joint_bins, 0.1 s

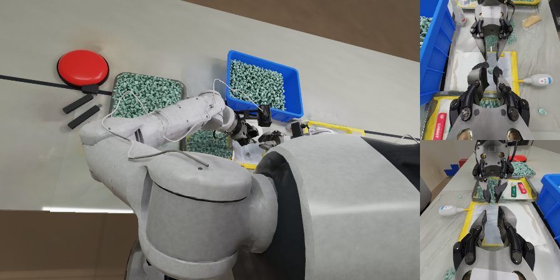R joints -42 -42 6 -66 -77 -43 -54, 343 -109 65, 0 99 -15, 100 0 1, 23. L joints 46 -63 -21 -85 56 -36 -17, 346 -70 74, 0 -83 -56, -100 0 0, 9. Camera -63 317 802, 45 -27 -85, -2 -96 29

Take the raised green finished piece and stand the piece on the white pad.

128 126 128 127 130 129 132 49 128 128 128 128 128 128 128 11
